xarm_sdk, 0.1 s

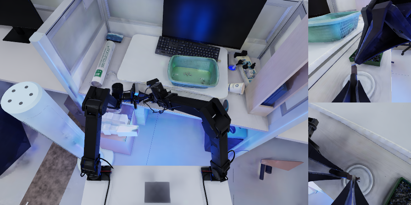R 426 18 17, 65 28 -71, 40 -91 1, 4. L 435 56 -10, 15 -98 -10, -99 -14 -6, 11. Camera -134 29 873, 51 -2 -86, 0 -100 2
right.set_servo_cartesian([426.1, 17.7, 16.8, 179.2, -44.9, 24.4])
right.set_gripper_position(35)
left.set_servo_cartesian([435.3, 56.5, -9.9, -147.2, -83.2, -114.6])
left.set_gripper_position(103)

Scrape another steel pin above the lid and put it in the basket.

right.set_servo_cartesian([422.9, 15.0, 6.0, 178.9, -44.2, 24.7])
right.set_gripper_position(0)
left.set_servo_cartesian([434.5, 56.3, -8.1, -145.3, -83.2, -116.6])
left.set_gripper_position(0)
